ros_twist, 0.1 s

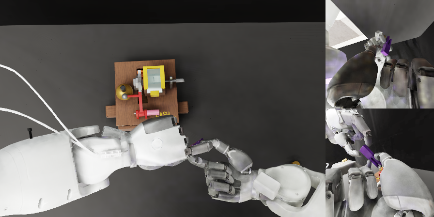R 354 -93 233, 60 61 53, 37 -79 49, 16, tips -47 -79 193, -43 -104 192, -23 -75 100, -5 -78 94, 15 -85 83. L 343 -75 266, 7 -50 -86, 34 -80 49, 33, tips -43 77 196, -42 119 196, -17 77 102, 2 78 96, 21 80 84. Camera 260 -6 1026, 23 -3 -97, -11 -99 0

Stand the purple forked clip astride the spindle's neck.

right_twist: {linear: {x: 0.003, y: 0.001, z: 0.002}, angular: {x: 0.00, y: 0.00, z: 0.00}}
right_gripper: {position: 0.000}
right_thumb: {thumb_x: 0.000, thumb_y: 0.000, thumb_z: 0.000}
right_index: {index_x: 0.000, index_y: 0.000, index_z: 0.000}
right_middle: {middle_x: 0.000, middle_y: 0.000, middle_z: 0.000}
right_ring: {ring_x: 0.000, ring_y: 0.000, ring_z: 0.000}
right_little: {little_x: 0.000, little_y: 0.000, little_z: 0.000}
left_twist: {linear: {x: 0.003, y: 0.000, z: 0.006}, angular: {x: 0.01, y: 0.01, z: 0.02}}
left_gripper: {position: 0.000}
left_thumb: {thumb_x: 0.040, thumb_y: 0.076, thumb_z: -0.034}
left_index: {index_x: 0.033, index_y: -0.097, index_z: -0.034}
left_middle: {middle_x: 0.000, middle_y: 0.000, middle_z: 0.000}
left_ring: {ring_x: 0.000, ring_y: 0.000, ring_z: 0.000}
left_little: {little_x: 0.000, little_y: 0.000, little_z: 0.000}
